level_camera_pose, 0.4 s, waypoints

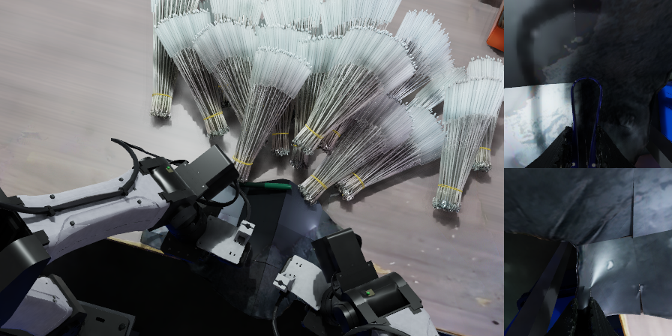R 172 837 74, -10 99 7, 53 0 85, 9. L -16 844 174, 27 95 -16, -37 -5 -93, 17. Camera 864, 7 93 35, 100 -7 0
R543709269490599507553500585009 L496711293527595484463495407017

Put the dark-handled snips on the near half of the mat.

R542709264488599505552502585000 L498705294531594486462499408014
